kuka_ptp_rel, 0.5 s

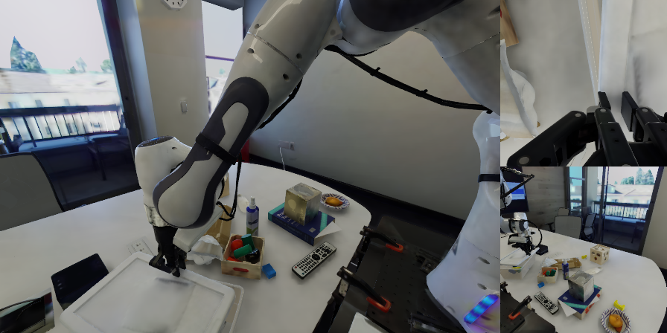R joints 25 44 6 -104 -9 147 17, 549 328 149, -1 -2 -100, -31 95 -1, 18. Camera 160 495 590, 61 -70 -37, -76 -66 0

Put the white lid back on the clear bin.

PTP_REL {A1 -0.30, A2 2.29, A3 -0.07, A4 0.61, A5 -0.43, A6 1.66, A7 -2.11}
GRIP(7.8)
